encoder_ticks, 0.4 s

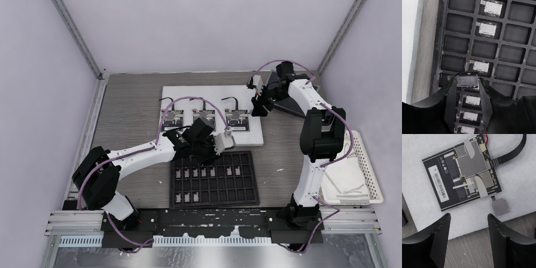R joints 3 117 96 -51 -41 -59, 436 -192 110, 19 67 -71, 94 -34 -7, 44. L joints -51 89 59 -23 14 21, 214 -7 105, 18 -60 -78, -97 -24 -4, 28. Camera -168 15 963, 50 2 -87, 0 -100 -2
2081,3384,3135,1472,1579,1382,44,1467,3066,2720,1782,2202,2291,28

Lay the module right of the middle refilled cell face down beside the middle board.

2083,3185,2835,1920,1416,1983,44,1615,2878,2439,2299,2338,2147,17
